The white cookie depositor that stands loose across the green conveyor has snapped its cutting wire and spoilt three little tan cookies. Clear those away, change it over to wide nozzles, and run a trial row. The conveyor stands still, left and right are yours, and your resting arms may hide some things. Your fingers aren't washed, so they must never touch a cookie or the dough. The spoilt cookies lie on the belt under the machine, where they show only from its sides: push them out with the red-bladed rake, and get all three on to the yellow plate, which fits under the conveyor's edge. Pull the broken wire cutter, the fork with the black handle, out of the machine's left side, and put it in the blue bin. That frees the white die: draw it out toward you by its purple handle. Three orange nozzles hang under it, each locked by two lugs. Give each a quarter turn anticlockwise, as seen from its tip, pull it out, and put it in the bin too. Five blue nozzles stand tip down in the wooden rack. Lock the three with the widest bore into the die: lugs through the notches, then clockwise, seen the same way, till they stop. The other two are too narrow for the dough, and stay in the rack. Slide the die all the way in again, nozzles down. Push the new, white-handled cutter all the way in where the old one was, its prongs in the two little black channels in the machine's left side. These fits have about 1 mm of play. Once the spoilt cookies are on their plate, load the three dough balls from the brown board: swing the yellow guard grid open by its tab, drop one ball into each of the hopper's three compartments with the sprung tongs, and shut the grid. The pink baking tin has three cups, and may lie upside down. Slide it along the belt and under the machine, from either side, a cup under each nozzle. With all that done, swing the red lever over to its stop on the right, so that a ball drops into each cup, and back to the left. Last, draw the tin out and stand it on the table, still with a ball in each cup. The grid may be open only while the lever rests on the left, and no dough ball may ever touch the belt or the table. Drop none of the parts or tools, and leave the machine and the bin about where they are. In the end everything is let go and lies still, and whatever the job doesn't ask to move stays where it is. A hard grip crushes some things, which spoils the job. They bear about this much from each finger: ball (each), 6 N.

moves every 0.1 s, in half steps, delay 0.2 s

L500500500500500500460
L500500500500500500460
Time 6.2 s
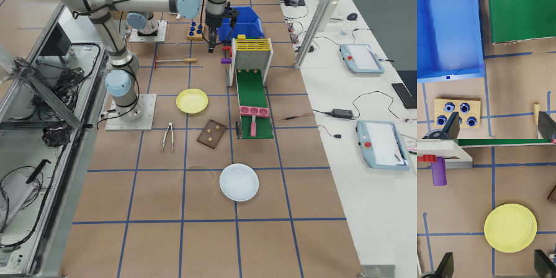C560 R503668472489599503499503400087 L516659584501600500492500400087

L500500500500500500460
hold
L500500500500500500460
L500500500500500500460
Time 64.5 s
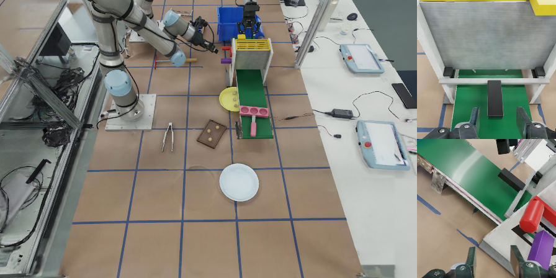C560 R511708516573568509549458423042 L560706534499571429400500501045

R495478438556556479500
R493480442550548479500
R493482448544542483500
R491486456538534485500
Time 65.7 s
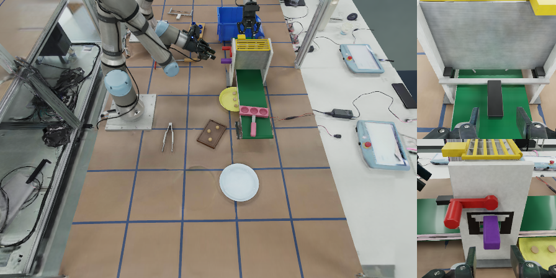C560 R510702500587550499499500400042 L560706534499571429400500501045

hold
hold
hold
hold
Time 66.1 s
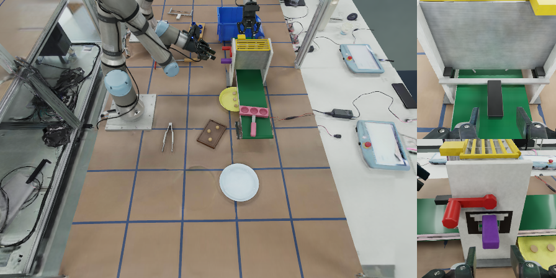C560 R510702500586550499498501400042 L560706534499571429400500501045

hold
L502526474
L501574424
L498600398
L496590410
L495566434
L495538462
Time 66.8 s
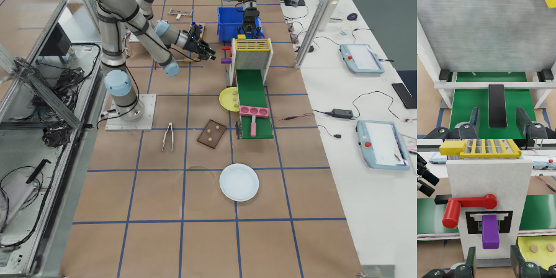C560 R510702500586550499498500400042 L560712527499570429400500501045

L498520482
L498512492
L498506496
L498504498
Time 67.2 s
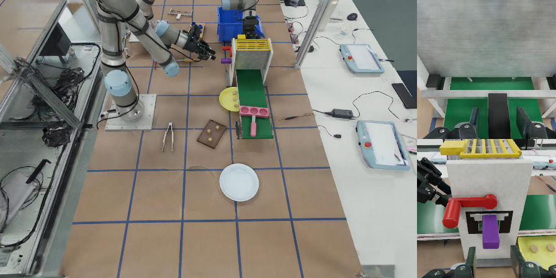C560 R510702500586550499498500400042 L560718521499570429400500501045

hold
hold
hold
hold
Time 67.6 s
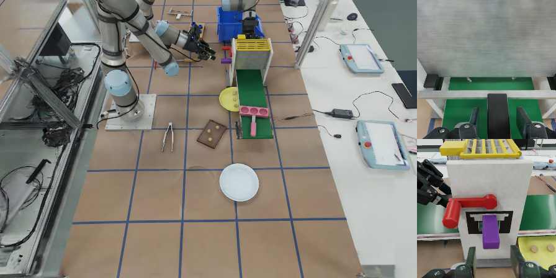C560 R510702500586550499498500400042 L559719521499571429400500501045

hold
L502498502502500500460
L502498502502500500460
L502498500502500500460
hold
L502496498500500498463
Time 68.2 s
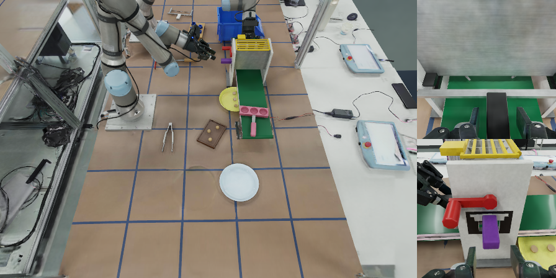C560 R510702500586550499498500400042 L559719521499571429400500501041

L500498498500500498475
L500498510500500498475
L500498520500500498475
L501498532
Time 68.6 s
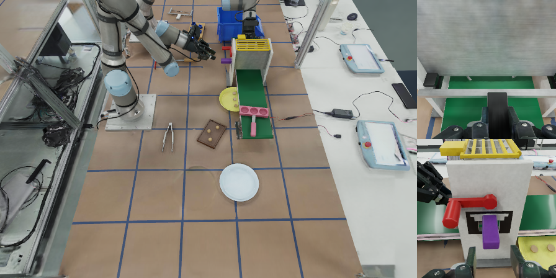C560 R510702500586550499498500400042 L559719521499571430400500501025

L501500542
L501500546
L499500546
L499500546
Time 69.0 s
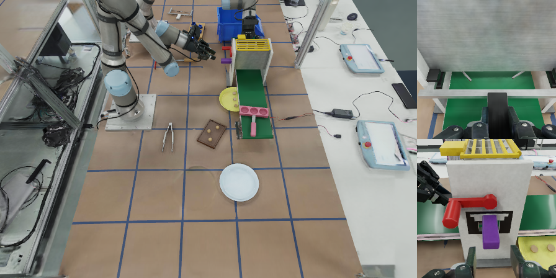C560 R510702500586550499498500400042 L560718524500571430400501501025

L499502546
L499502546
L499502546
L499502536
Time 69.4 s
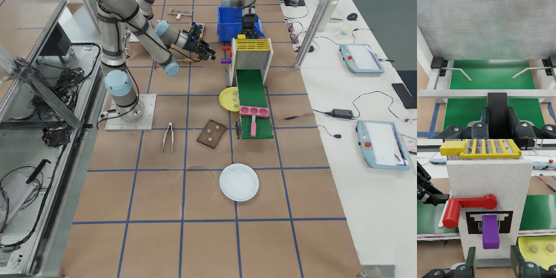C560 R510702500586550499498500400042 L560718529500571430400501501025

L501500534
L501500532
L501500530
L499500530
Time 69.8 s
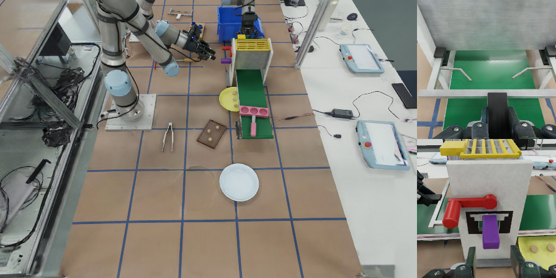C560 R510702500586550499498500400042 L560718534500571430400501501025

L498502528
L498502526
L498502524
L498500520
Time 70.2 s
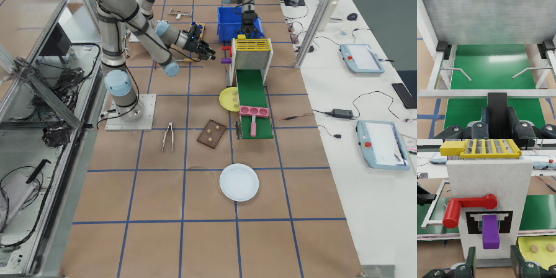C560 R510702500586550499498500400042 L560718537500571430400501501025

L498498518
L498496516
L500496514
L500496514
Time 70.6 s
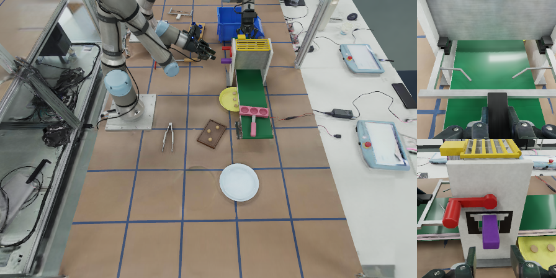C560 R510702500586550499498500400042 L560718540500571430400501501025

L500496514
L500496512
L500486514
L498478518
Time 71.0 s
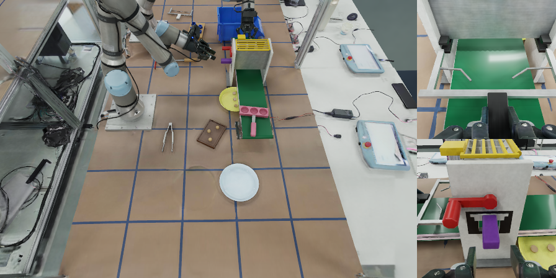C560 R510702500586550499498500400042 L560718541500571430400501501025

L500480514
L500484512
L500490508
L500494506
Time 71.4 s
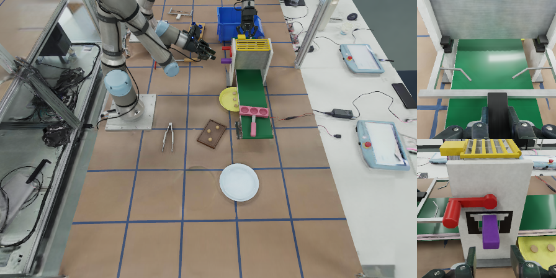C560 R510702500586550499498500400042 L560716543500571430400501501025

L500496504
hold
hold
hold
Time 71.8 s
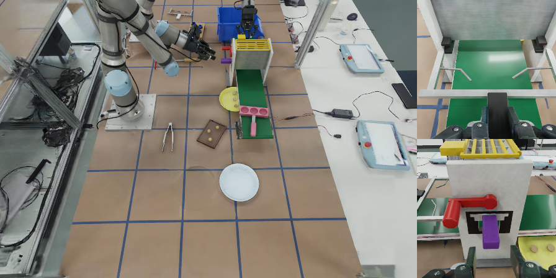C560 R510702500586550499498500400042 L560715543500571430400501501025

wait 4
L502500508502500500490
L505494536512500500490
L509484580524498498490
L512470632540496495490
L511452682554496493490
L504434726566494493490
L492416758574494495490
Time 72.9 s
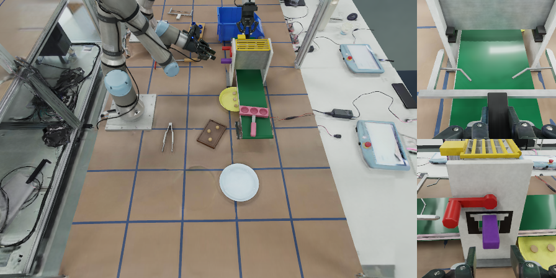C560 R510702500586550499498500400042 L560714549500575434400501501025

L490430706560494497490
L480418714560494499490
L470410713560494501490
L462402715560494501490
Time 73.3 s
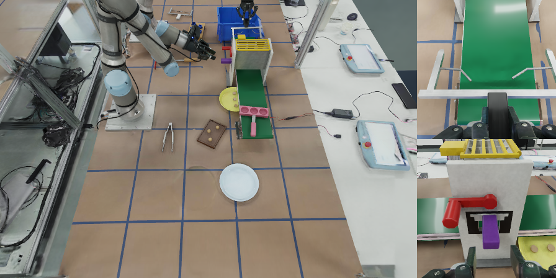C560 R510702500586550499498500400042 L561705579504591459400504499025

L457404697556494503490
L463420657544496503490
L472446604530498501490
L483466562516498502490
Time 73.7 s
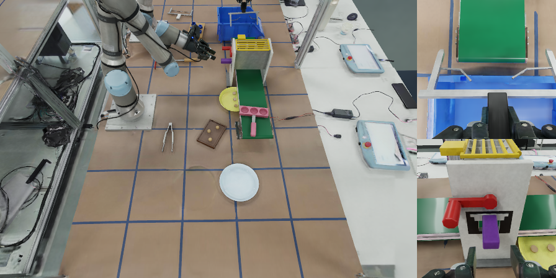C560 R510702500586550499498500400042 L557696601505598480400504498025

L491482532508500500490
L496492516
L498496508
L500498504
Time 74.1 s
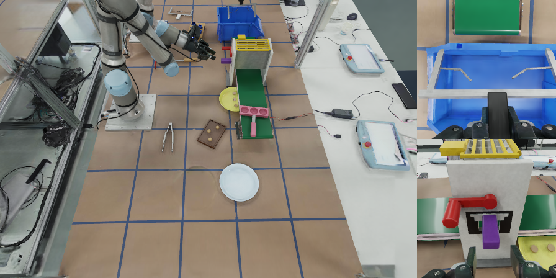C560 R510702500586550499498500400042 L554689613504600492400504497025

hold
hold
L496516506506500504490
L488540516514500506490
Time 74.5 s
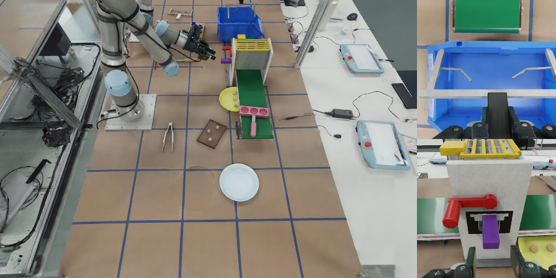C560 R510702500586550499498500400042 L554689614504600492400504497025

L484554520518502508490
L484550516516502508490
L490538510510502506490
L494524504506500504490
L496514500
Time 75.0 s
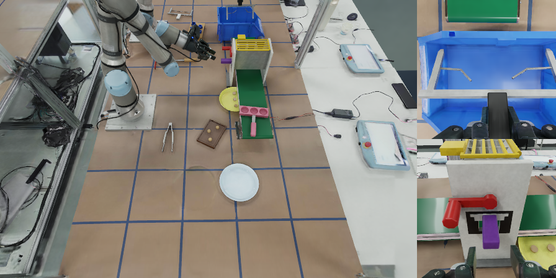C560 R510702500586550499498500400042 L553693616502600499400502498025

L498510498
L500506498
L500506498
hold
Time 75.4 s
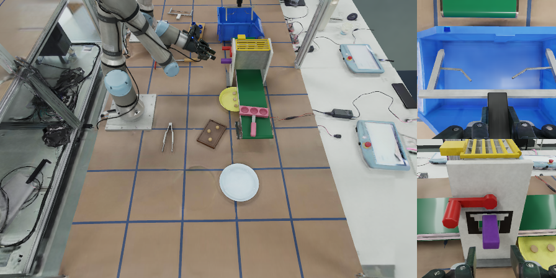C560 R510702500586550499498500400042 L552695617501600501400501498025

hold
hold
hold
hold
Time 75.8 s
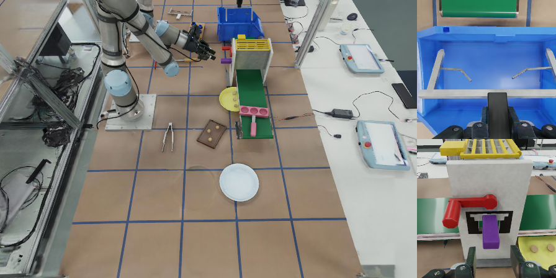C560 R510702500586550499498500400042 L552696617500600501400500498025

hold
L502534500
L500614498
L492692496500502500490
L486710494
L486668494
L488612494
L492560496
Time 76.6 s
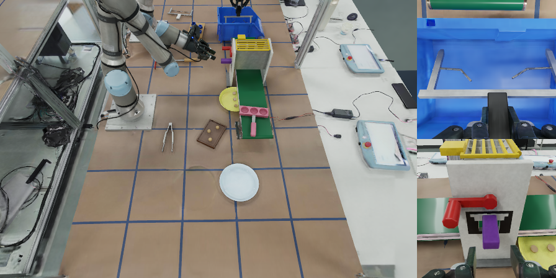C560 R510702500586550499498500400042 L552713616500600500400500498025

L496530498
L498514500
L498506500
hold
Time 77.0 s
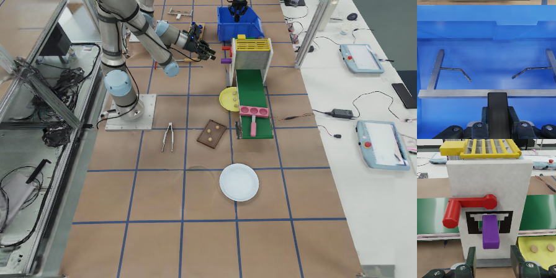C560 R510702500586550499498500400042 L551724616500600500400500499025

hold
hold
hold
L500506504
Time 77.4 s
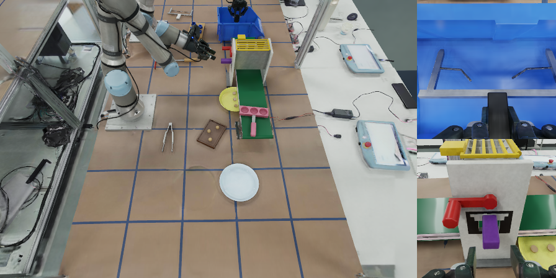C560 R510702500586550499498500400042 L550724616500600500400500499025

L500516510
L500524516
L500530520
L500526518
L500524518
L500524516
L498524516
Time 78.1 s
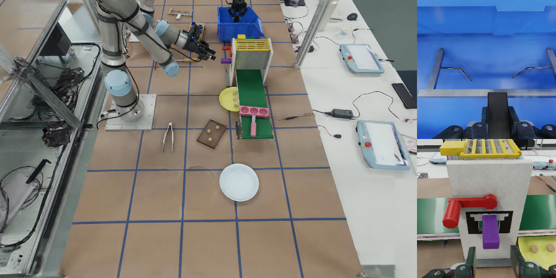C560 R510702500586550499498500400042 L550727618500600501400500499025

L498524516
L498522514
L498522514
L500520512
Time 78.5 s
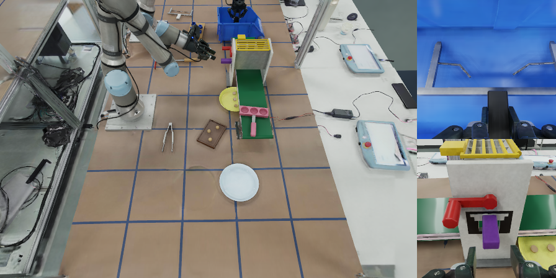C560 R510702500586550499498500400042 L550730619501600501400501499025

L500518510
L500518510
L500516508
L500516508
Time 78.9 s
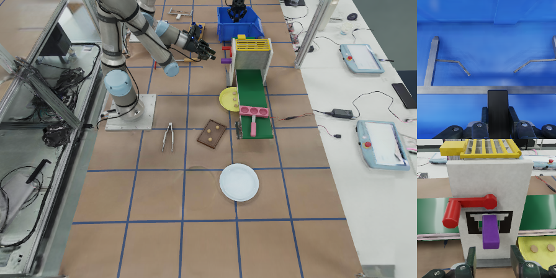C560 R510702500586550499498500400042 L550732621500600501400500499025

L498514506
L498512506
L498510506
L500510506
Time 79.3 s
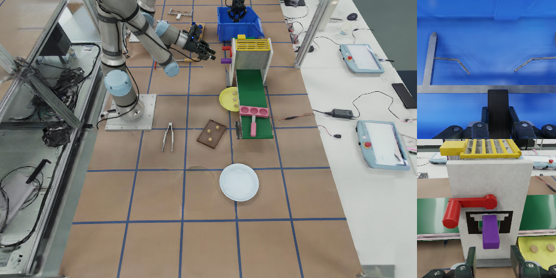C560 R510702500586550499498500400042 L550734622500600501400500499025

L500510504
L500510504
L500510504
L500510504
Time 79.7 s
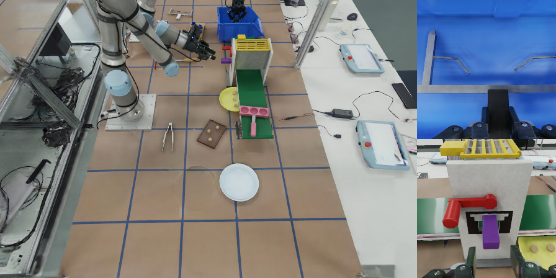C560 R510702500586550499498500400042 L550735622500600501400500499025

L500510504
L500510504
L498508504
L498508504
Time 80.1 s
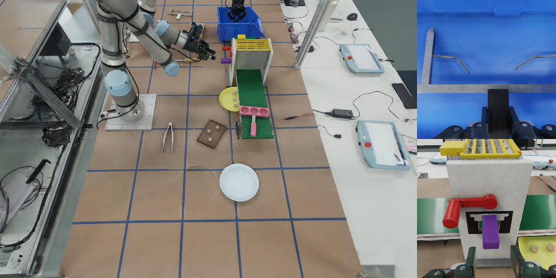C560 R510702500586550499498500400042 L550736622500600501400500499025

L498508504
L500508504
L500506504
L500504502
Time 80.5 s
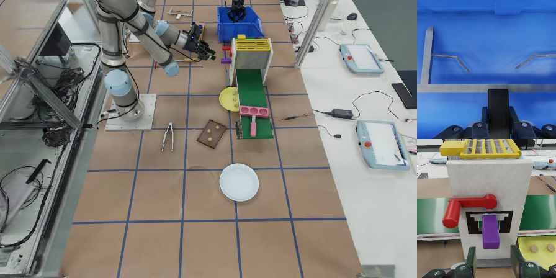C560 R510702500586550499498500400042 L550737623500600501400500499025

hold
hold
hold
L500502502500500500519
L500500502500500500519
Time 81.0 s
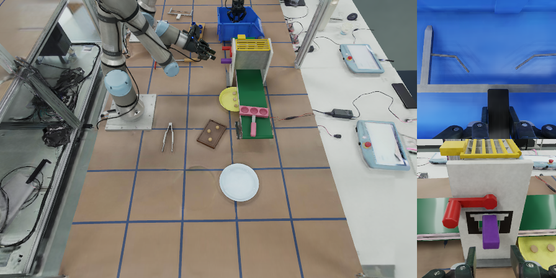C560 R510702500586550499498500400042 L550737623500600501400500499025

L500500502500500500519
L500500500500500500519
L500500500500500500518
hold
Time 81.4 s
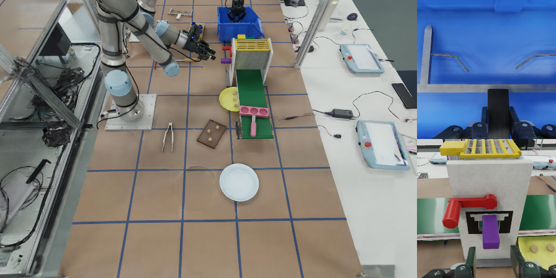C560 R510702500586550499498500400042 L550737623500600501400500499032

hold
hold
L498496498498500502500
L496488496494498506500
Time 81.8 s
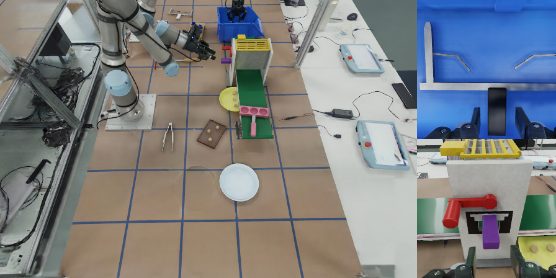C560 R510702500586550499498500400042 L550737623500600501400500499043

L492472492490494512500
L488452490484490518500
L482430486478486524500
L474408482473484530500
L468388477469480535500
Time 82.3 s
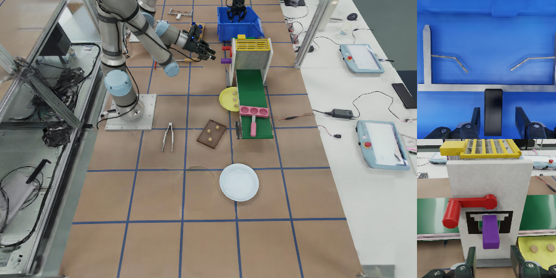C560 R510702500586550499498500400042 L549735622496600497400495497043

L460374473467478537500
L455362471469476537500
L453360471469476535500
L455364471473478532500
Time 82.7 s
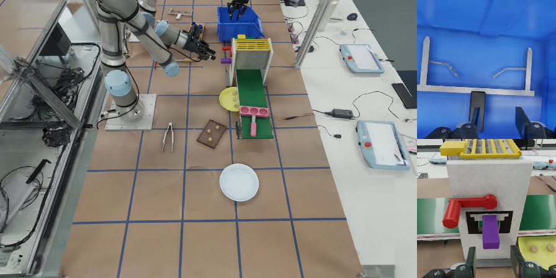C560 R510702500586550499498500400042 L545724620482597484402481491043

L460380475476480526500
L470406481482484520500
L480436488488490514500
L488460492494494508500
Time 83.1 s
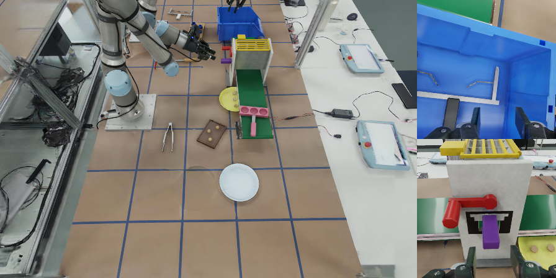C560 R510702500586550499498500400042 L541710617472592471407467486043

L494478496
L498486498
L500492500
L500492500
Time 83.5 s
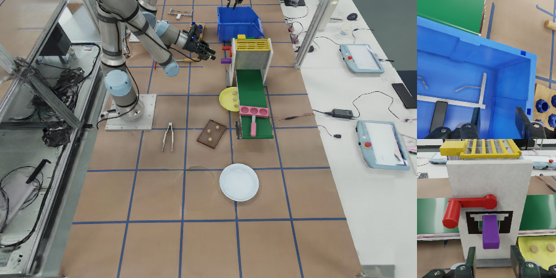C560 R510702500586550499498500400042 L538703615468589466409461484043

L502494500
L500496500
hold
hold
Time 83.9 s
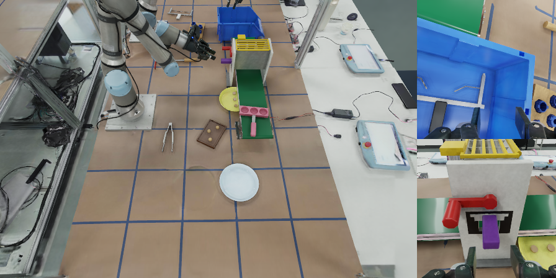C560 R510702500586550499498500400042 L538702615468588466410461483043

L488504494496498504500
L456512473486490516500
L409516444475476536500
L358514408459460561500
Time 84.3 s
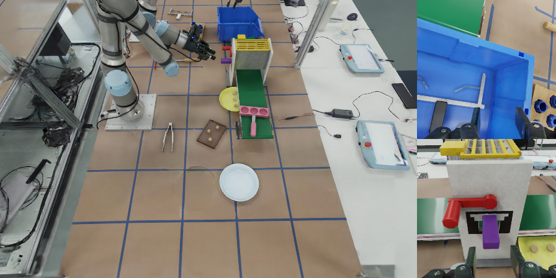C560 R510702500586550499498500400042 L538702615468588465410461483043

L320500375447444585500
L299476349438430605500
L301446337434418623500
L321418337434410635500
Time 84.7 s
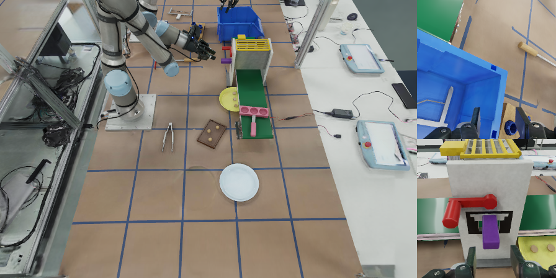C560 R510702500586550499498500400042 L523703605457573448423439479043

L357400348438408641500
L398394370446412639500
L434402395454420631500
L465420421464434613500
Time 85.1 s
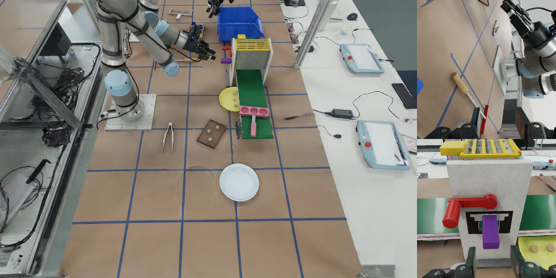C560 R510702500586550499498500400042 L500695586454529416474405482043

L483444446473452586500
L493466468483470558500
L498482482491482534500
L498492492494492518500
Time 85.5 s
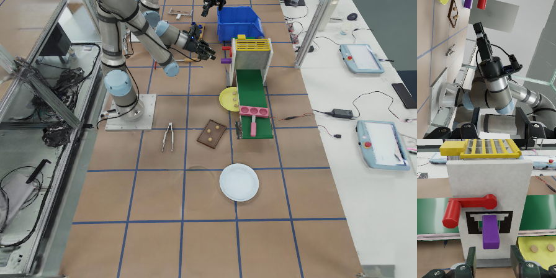C560 R510702500586550499498500400042 L494685575475496403525403498043

L498496496498496508500
hold
hold
hold
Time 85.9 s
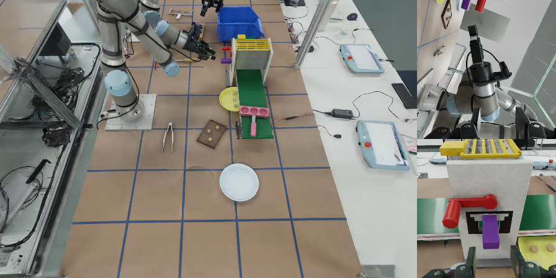C560 R510702500586550499498500400042 L494683574481490402535406502043

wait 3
R534516501
R596554500
R626574498
R612566496
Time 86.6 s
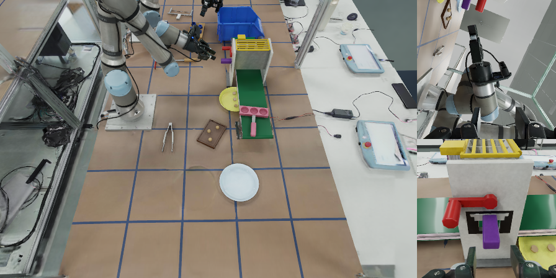C560 R510702500586550499498500400042 L494683573481490402536407502043

R580548497
R546528497
R524514498
R512506498
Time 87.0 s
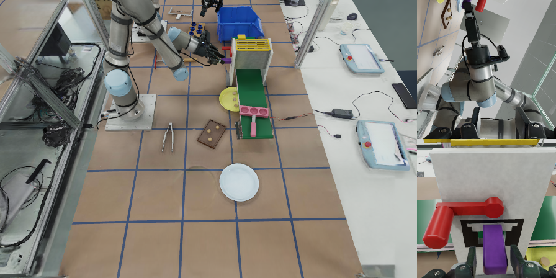C560 R524710500586550499498500400042 L494683573481490402535407502043

R506504498
hold
hold
hold
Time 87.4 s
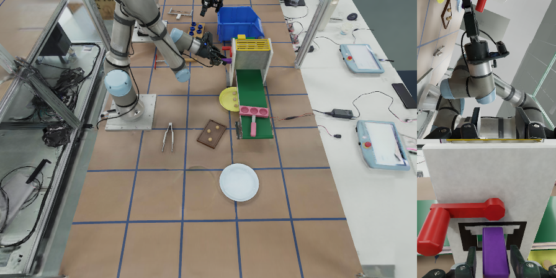C560 R526712500586550499498500400042 L494683573481490402535406502043

hold
hold
R498498500500500500460 L500500500500500500522
R498498500500500500460 L500500500500500500522
R498498500500500500460 L500500500500500500522
